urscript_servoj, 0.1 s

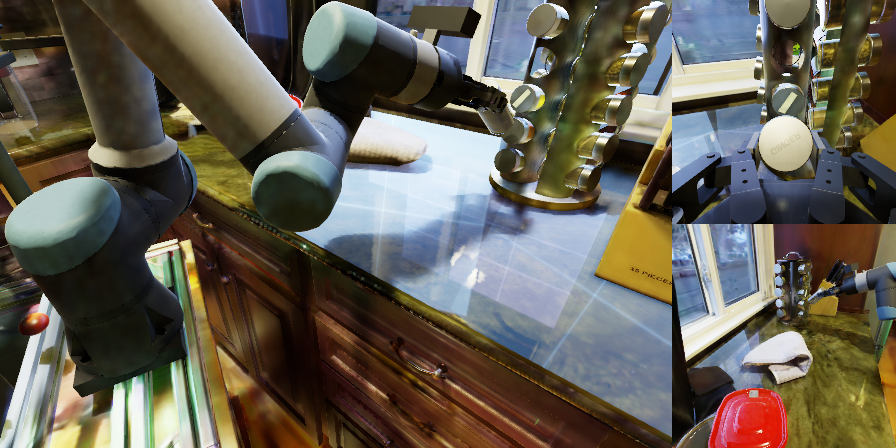R joints -214 -82 135 -206 -54 -17, 584 -58 196, 92 8 -38, 9 -100 0, 41. Camera 144 -453 355, 34 75 -57, 90 -44 -5
servoj([-3.7348, -1.4291, 2.3632, -3.5970, -0.9477, -0.2924])
rq_move(132)

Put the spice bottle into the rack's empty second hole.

servoj([-3.7569, -1.3687, 2.3686, -3.8124, -0.8937, -0.2049])
rq_move(253)
